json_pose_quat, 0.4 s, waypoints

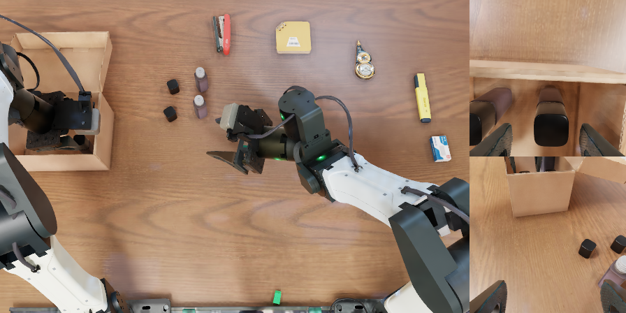R 320 63 132, 24 89 -38, 97 -23 6, 62. L 340 343 95, 1 -30 -95, -100 -5 0, 46. Camera 22 30 886, 33 0 -95, 0 -100 0
{"right": {"position": [0.320, 0.063, 0.132], "rotation": [0.327, -0.642, -0.526, -0.452], "gripper": 0.062}, "left": {"position": [0.340, 0.343, 0.095], "rotation": [0.104, 0.715, -0.683, 0.109], "gripper": 0.046}}

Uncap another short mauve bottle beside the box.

{"right": {"rotation": [0.327, -0.643, -0.525, -0.452], "gripper": 0.063}, "left": {"position": [0.338, 0.337, 0.072], "rotation": [0.121, 0.719, -0.676, 0.108], "gripper": 0.045}}
